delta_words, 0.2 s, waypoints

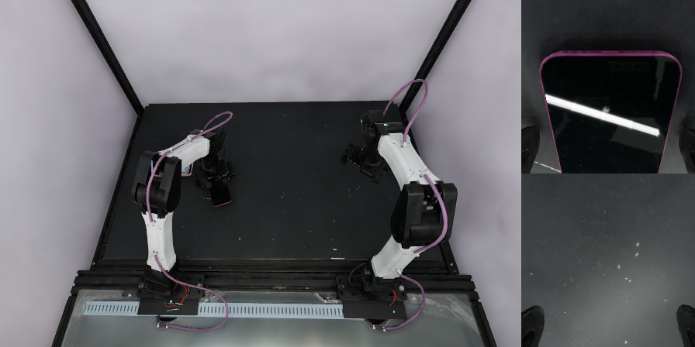R 301 815 498, 0 99 16, 81 10 -58, 93. L -193 923 522, -1 100 -3, 94 2 34, 93. Camera 940, -3 86 52, 100 3 0

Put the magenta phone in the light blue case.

R close 1 L close 40
